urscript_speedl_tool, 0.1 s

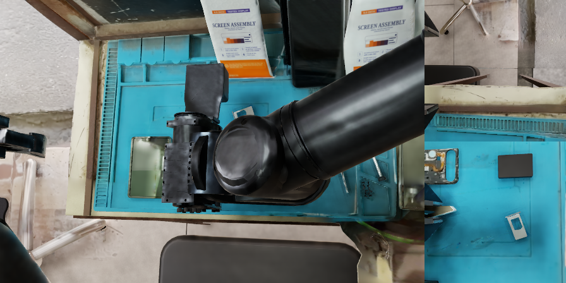R -142 702 80, 0 100 0, 100 0 -4, 14. L -445 633 128, 0 100 0, 100 0 -4, 77. Camera 726, -22 96 19, 97 23 0

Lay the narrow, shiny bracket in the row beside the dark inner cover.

speedl(in_tool([0.006, 0.002, 0.010, 0.00, 0.00, 0.00]), a=5) # right
rq_move(245) # right
speedl(in_tool([0.000, 0.000, 0.000, 0.00, 0.00, 0.00]), a=5) # left
rq_move(68) # left
